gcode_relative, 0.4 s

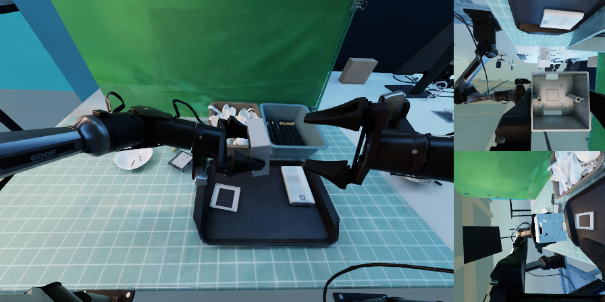R 228 -120 320, 47 83 -31, -12 -29 -95, 99. L 263 -27 263, 2 -96 -27, 100 4 -5, 88. Camera 16 32 521, 68 -1 -73, 1 -100 2

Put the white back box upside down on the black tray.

T1 G91 G1 X5.0 Y11.2 Z-1.9 A0.5 B0.8 C3.3 S99.8
T2 G91 G1 X-1.5 Y-8.5 Z5.9 A-1.3 B3.3 C2.8 S80.5
